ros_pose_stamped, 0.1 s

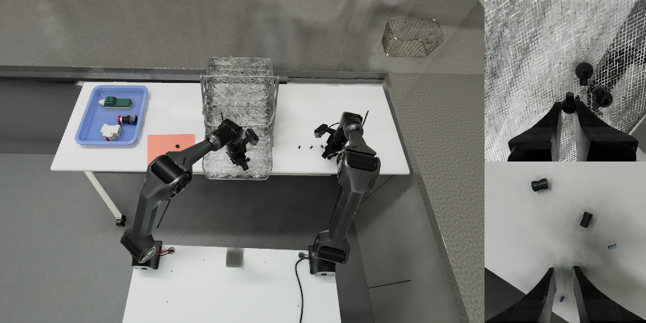R 403 -379 21, -5 4 -100, 69 -72 -6, 17. L 344 2 59, 4 -7 -100, -86 -52 0, 14. Camera -161 -27 978, 48 1 -88, 3 -100 0
right_pose: {position: {x: 0.4031, y: -0.3792, z: 0.0207}, orientation: {x: -0.927, y: -0.373, z: 0.017, w: 0.027}}
right_gripper: {position: 0.0167}
left_pose: {position: {x: 0.3439, y: 0.0021, z: 0.0588}, orientation: {x: 0.870, y: -0.492, z: 0.037, w: 0.020}}
left_gripper: {position: 0.0141}

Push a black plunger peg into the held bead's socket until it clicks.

right_pose: {position: {x: 0.4145, y: -0.3878, z: 0.0289}, orientation: {x: -0.928, y: -0.372, z: -0.004, w: 0.001}}
right_gripper: {position: 0.0161}
left_pose: {position: {x: 0.3434, y: 0.0029, z: 0.0598}, orientation: {x: 0.871, y: -0.489, z: 0.035, w: 0.021}}
left_gripper: {position: 0.0000}
